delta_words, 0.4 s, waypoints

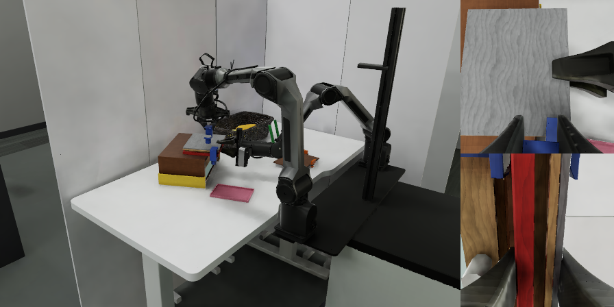R -36 513 1303, -99 -1 16, 1 -100 0, 26. L -67 415 1240, 7 83 55, 99 2 -15, 21. Camera 636, 0 38 92, 100 -1 0

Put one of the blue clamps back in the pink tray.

R right 1 down 2 near 1 tipaway 0 close 25 L right 31 down 6 near 39 tipaway 2 ccw 7 tipright 1 close 11
